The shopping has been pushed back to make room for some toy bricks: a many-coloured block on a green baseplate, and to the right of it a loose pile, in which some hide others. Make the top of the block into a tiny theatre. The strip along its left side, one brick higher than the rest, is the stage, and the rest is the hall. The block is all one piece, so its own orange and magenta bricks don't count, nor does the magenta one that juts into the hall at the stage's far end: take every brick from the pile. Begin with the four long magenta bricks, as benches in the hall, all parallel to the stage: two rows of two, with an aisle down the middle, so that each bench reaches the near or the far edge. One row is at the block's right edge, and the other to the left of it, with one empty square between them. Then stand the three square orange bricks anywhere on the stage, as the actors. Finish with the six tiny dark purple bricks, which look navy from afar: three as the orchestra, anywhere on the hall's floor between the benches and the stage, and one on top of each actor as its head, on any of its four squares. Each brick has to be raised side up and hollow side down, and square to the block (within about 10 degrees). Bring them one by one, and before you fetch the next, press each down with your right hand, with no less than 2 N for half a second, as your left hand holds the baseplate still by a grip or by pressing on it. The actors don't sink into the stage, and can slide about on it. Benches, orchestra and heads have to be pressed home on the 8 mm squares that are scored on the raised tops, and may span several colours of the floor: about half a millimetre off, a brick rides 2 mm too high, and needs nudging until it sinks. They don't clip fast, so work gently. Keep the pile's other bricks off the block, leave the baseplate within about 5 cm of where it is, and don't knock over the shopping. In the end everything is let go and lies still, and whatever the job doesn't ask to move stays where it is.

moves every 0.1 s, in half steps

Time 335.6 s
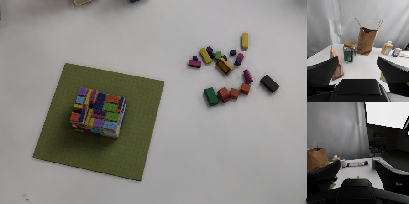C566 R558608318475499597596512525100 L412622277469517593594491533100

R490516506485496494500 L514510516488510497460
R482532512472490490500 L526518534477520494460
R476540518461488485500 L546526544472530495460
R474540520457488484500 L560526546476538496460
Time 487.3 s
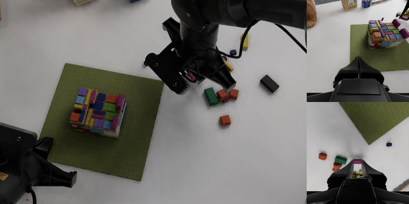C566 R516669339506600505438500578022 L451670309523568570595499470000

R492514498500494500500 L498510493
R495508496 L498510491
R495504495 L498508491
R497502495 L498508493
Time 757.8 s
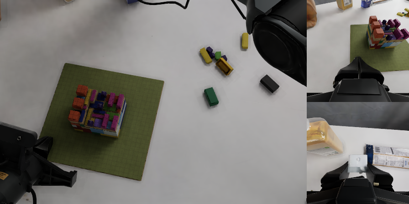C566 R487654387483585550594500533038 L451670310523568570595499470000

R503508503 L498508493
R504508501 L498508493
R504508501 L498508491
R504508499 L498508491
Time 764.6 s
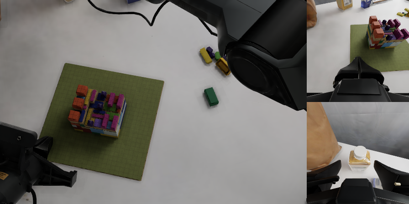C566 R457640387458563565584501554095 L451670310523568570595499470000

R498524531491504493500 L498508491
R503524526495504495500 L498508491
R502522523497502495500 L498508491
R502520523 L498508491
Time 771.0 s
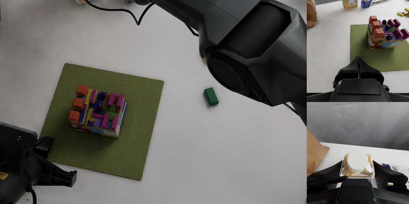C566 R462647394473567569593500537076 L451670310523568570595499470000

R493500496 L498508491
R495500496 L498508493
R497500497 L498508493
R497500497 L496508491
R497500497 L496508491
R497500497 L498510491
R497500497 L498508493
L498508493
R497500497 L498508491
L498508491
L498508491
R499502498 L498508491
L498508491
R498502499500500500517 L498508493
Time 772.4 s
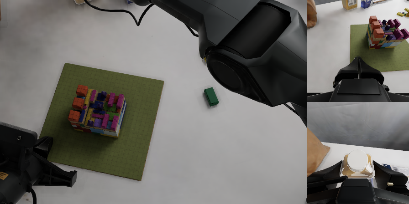C566 R462647394472566569593500538078 L451670310523568570595499470000

R500502500500500500517 L498508493
R502502501500500500512 L496508491
R509500507 L496508491
R510500509 L498508491
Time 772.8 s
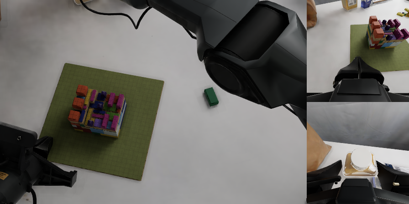C566 R460648392471567569592500539091 L451670310523568570595499470000

R508498508 L498508493
R507496506 L498508493
R505496505 L498508491
R505498505 L498508491
R511480489 L498508491
R518462472 L498508491
R524448459 L498508491
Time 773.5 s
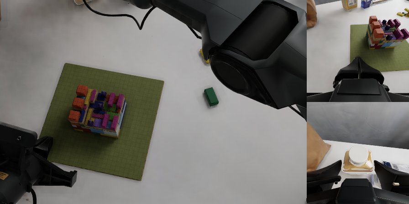C566 R462647391472568568592499538091 L451670310523568570595499470000

R519436453502502501500 L498508491
R516434450 L498508491
R515440446 L498508491
R526460435493490494500 L496508493
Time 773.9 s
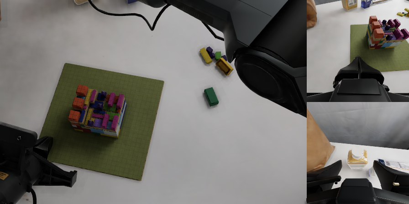C566 R466636383471567569592501538091 L451670310523568570595499470000

R539476428486480490500 L498508493
R535488433486476490500 L498508491
R534504451484470491500 L498508491
R538516469484466489500 L498508491
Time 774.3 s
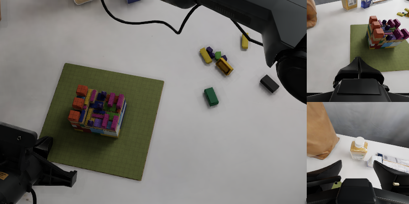C566 R472635372466574558586499551091 L451670310523568570595499470000

R546524475483460487460 L496508491
R551528474483460487460 L498508491
R549526472483458487465 L498508493
R548524470483458485484 L498508493
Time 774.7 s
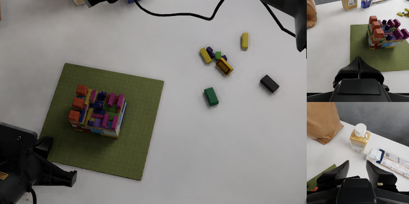C566 R480639369461582543573500568046 L451670310523568570595499470000

R551526466484456483494 L496508491
R554528463484456481500 L498508491
R556528462486456482500 L498508491
R556528462486456482500 L498508493
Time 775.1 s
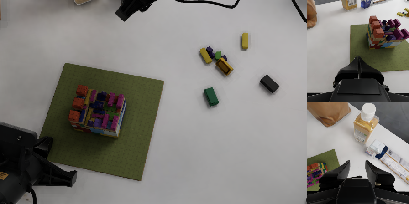C566 R489644364461588527555499583043 L451670310523568570595499470000

R556528462486456482500 L496508493
R556528462487456480500 L496508491
R556528463489456478500 L498508491
R556528463489456478500 L500508492
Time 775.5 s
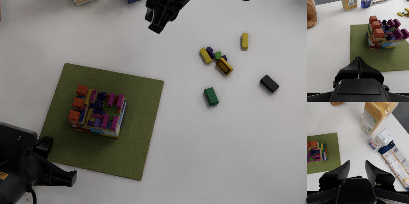C566 R499648360466593514534499594043 L451670310523568570595499470000

R556530463491456479500 L498508491
R558532464492456477500 L498508491
R557534466494456476500 L498508491
R557534468495456474500 L498508493
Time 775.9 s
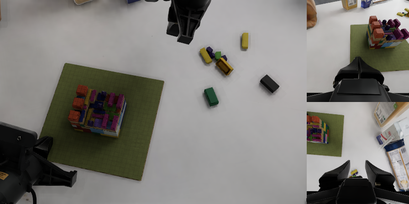C566 R507652356474596505512498599043 L451670310523568570595499470000

R552534469495456474500 L498508493
R548534470497454474500 L498508491
R544536469497454474500 L498508491
R541536470499456475500 L496508491
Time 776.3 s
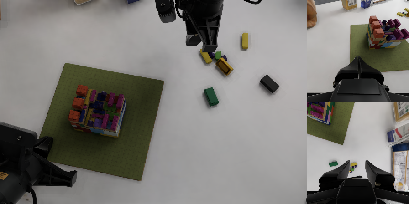C566 R514656353486599502488496599043 L451670310523568570595499470000

R529528477497468481500 L498508491
R524526480499470481500 L498508493
R520526481500468484500 L498508493
R516524480500472485500 L498508493
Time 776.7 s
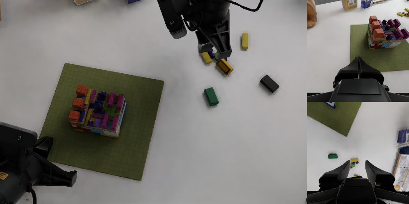C566 R518659351494600502472497596043 L451670310523568570595499470000

R512524485499478487500 L498508491
R509522488499484489500 L498508491
R507524489498486491500 L496508491
R507524489498486493500 L496508491
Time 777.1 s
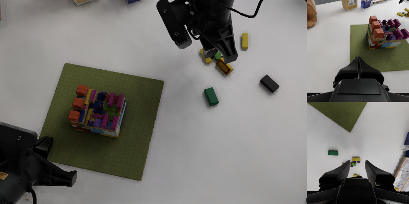C566 R520661350499600502464498593043 L451670310523568570595499470000

R508526488500486494500 L498508493
R505522489500490494500 L498508493
R503516490499492496500 L498508493
R500510492497496497500 L498508491
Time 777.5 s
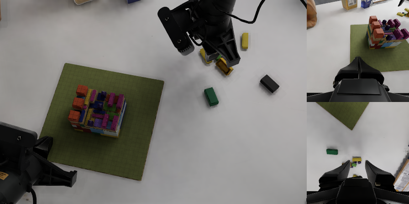C566 R521663350500600503461497592043 L451670310523568570595499470000

R500508492 L498508491
R501506490 L498508491
R500506492 L498508491
R500504492 L498508491
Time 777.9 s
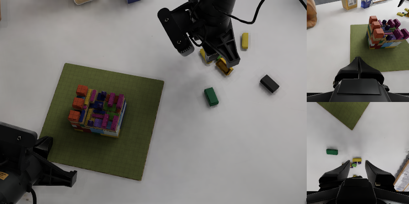C566 R521664350500600503460498592043 L451670310523568570595499470000

R500504494 L498510491
R499502496 L498508491
L498508491
L498508491
L498508491
L498508491
L498508493
R501512498 L498508493
R501520498 L498508491
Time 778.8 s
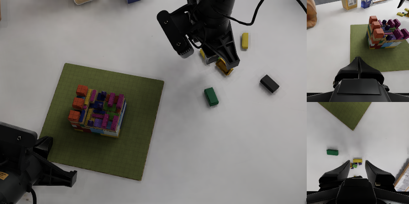C566 R521665349501600501459499591043 L451670310523568570595499470000

R498524499 L498508491
R498518501 L498508491
R496516505 L498508491
R496516507 L498508491
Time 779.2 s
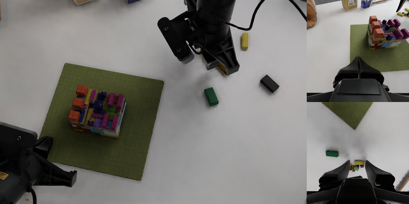C566 R521668348502600500459501591043 L451670310523568570595499470000

R496516507 L498508491
R496518505 L498508491
R496514505 L500508492
R496508505 L500508494
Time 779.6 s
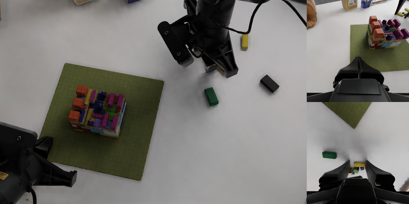C566 R521671348502600500459501591043 L451670310523568570595499470000

R496502505 L498508493
R496500505 L496508491
R496500505 L498508491
R496500505 L498508491
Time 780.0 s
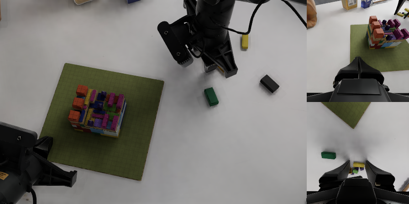C566 R521671349502600501459500591043 L451670310523568570595499470000

L498508493
R499500502500500500481 L498508493
R500500500500498500481 L498508491
R500500500500500500490 L498508491
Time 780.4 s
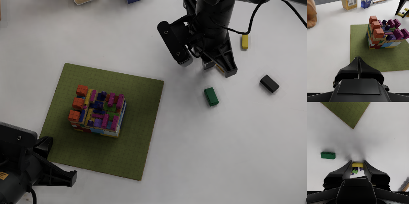C566 R521671349501600501459500591031 L451670310523568570595499470000

R500500500500500500493 L498508491
R500500500500500500493 L498508491
R500500500500500500493 L498508491
L498508491
L498508493
L498508493
L498508491
L498508491
L498508491
L496508491
L496508491
L498508493
L498508493
L498508491
L498508491
L498508491
R498494499 L498508491
R495490496 L498508491
R489490493 L498508493
R482490491 L498508493
R477490492 L498508491
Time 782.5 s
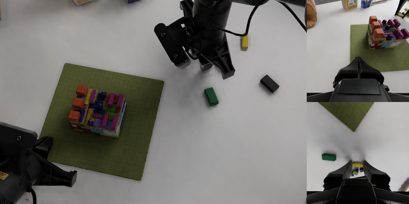C566 R519671348501600501458499591031 L451670310523568570595499470000

R477490494 L498508491
R484496500 L498508491
R491502502 L498508491
R495502503 L500508492
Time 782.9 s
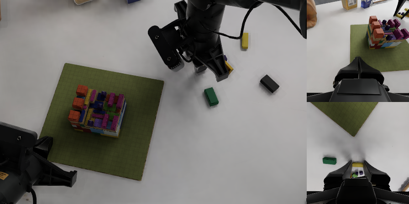C566 R517671347501600501458499591031 L451670310523568570595499470000

R497500503 L500508494
L498508493
L496508491
R498498501498502499514 L498508491
R498498501500500500508 L498508491
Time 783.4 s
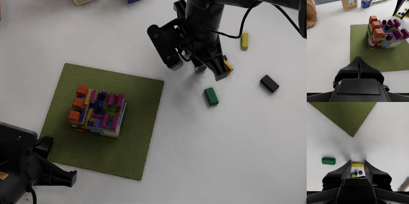C566 R516671348501600502459499591038 L451670310523568570595499470000

L498508491
L498508493
L498508491
L498508491
L498508491
L498508493
L498508493
R502488499 L498508491
R502474499 L498508491
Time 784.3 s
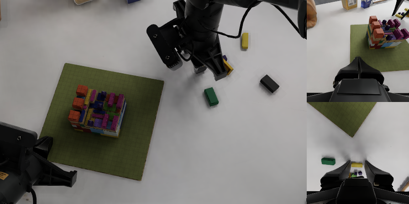C566 R516671347501600502458499591039 L451670310523568570595499470000

R504472499499516498500 L498508491
R503472503501530498500 L496508491
R504476507501542498480 L496508491
R508478510502546499480 L498508493
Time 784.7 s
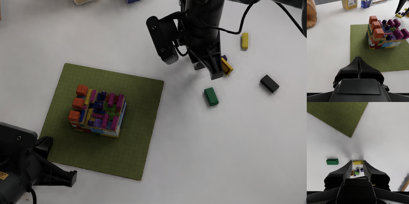C566 R517668347503600500473501596025 L451670310523568570595499470000

R509478513502546499489 L498508493
R508478515502546499500 L498508491
R510478515502546499500 L498508491
R512478516502546499500 L498508491
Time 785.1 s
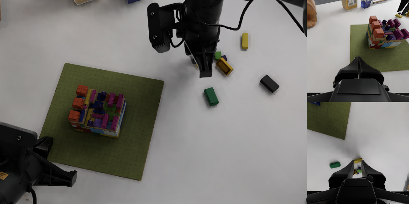C566 R517667347504600500495501600019 L451670310523568570595499470000

R514480518503548497500 L498508493
R515480521503548497500 L498508493
R517482521501548498500 L498508491
R518486519501548498500 L498508491
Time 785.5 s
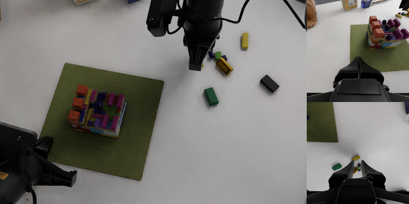C566 R518664349505600499523500597019 L451670310523568570595499470000

R518488517501548498500 L498508491
R516492517501548498500 L498508491
R516496517499548498500 L498508491
R516496517499548498500 L498508491
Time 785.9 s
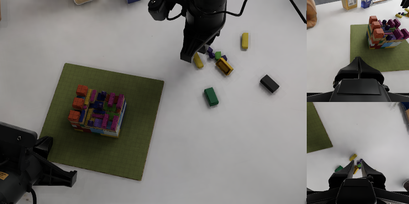C566 R519663351506600497547500588019 L451670310523568570595499470000

R517498515499548498500 L498508491
R515500512499548498500 L498508491
R513504514498546499500 L500508492
R511510513500544500500 L500508492
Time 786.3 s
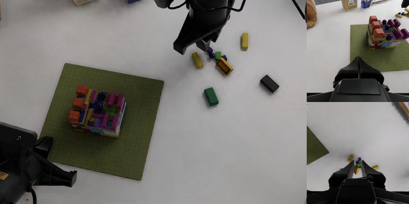C566 R521664353507600495567499574019 L451670310523568570595499470000

R507508512500530500500 L498508491
R506504510500518500500 L496508493
R504500509502508501500 L498508493
R504498507 L498508491
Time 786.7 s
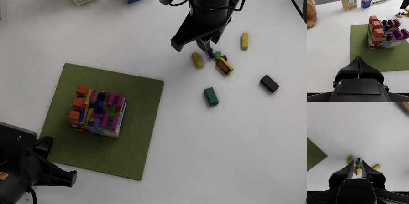C566 R521665353507600494574499567019 L451670310523568570595499470000

R504498507 L498508491
R502498507 L498508491
R502498507 L498508491
R501498504 L498508491
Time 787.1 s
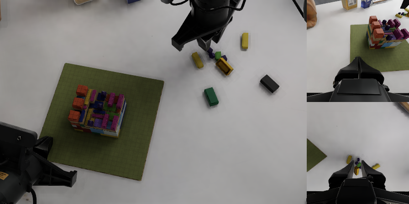C566 R522665353507600494575499566019 L451670310523568570595499470000

R501498504 L498508491
R499498504 L498508493
L498508493
L498508491
L498508491
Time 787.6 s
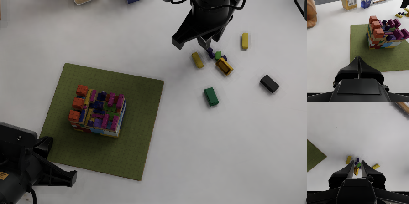C566 R522664354507600495575499566019 L451670310523568570595499470000

L498508491
R500510500 L498508491
R500520500 L498508491
R500526500 L498508491
R501524498498500499500 L498508493
R503524497 L500508492
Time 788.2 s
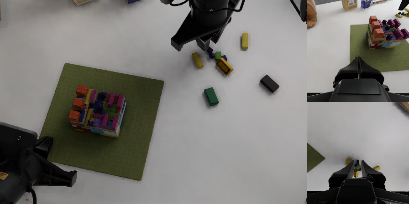C566 R521667354506600495575499566019 L451670310523568570595499470000

R504524495 L500508492
R504526495 L498508491
R504526495 L498508493
R504522495 L498508493
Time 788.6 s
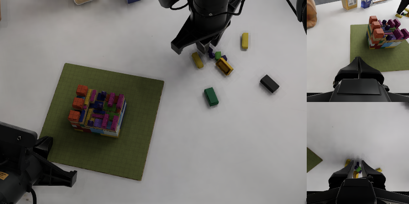C566 R521669354506600495575499566019 L451670310523568570595499470000

R504516495 L498508491
R504512495 L498508491
R504510495 L498508491
R504508495 L496508493
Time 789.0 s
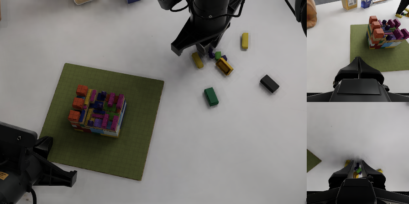C566 R522671354506600494575499566019 L451670310523568570595499470000

R504506495 L498508491
R503504497 L498508491
R500502500500500500480 L498508491
R500500500500500500480 L498508493
